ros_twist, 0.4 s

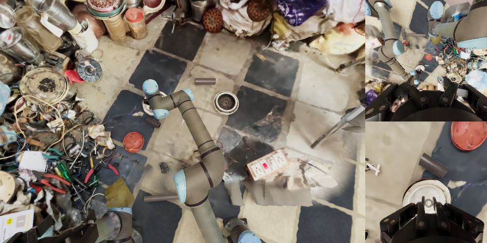R 794 125 80, 12 7 -99, 4 100 7, 25. L 258 225 724, 47 2 -88, -3 100 1, 87. Camera 320 -19 1151, 31 -3 -95, -7 -100 0

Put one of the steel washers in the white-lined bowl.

right_twist: {linear: {x: 0.007, y: 0.001, z: -0.118}, angular: {x: 0.00, y: 0.00, z: 0.00}}
right_gripper: {position: 0.024}
left_twist: {linear: {x: 0.000, y: 0.000, z: 0.000}, angular: {x: 0.00, y: 0.00, z: 0.00}}
left_gripper: {position: 0.087}
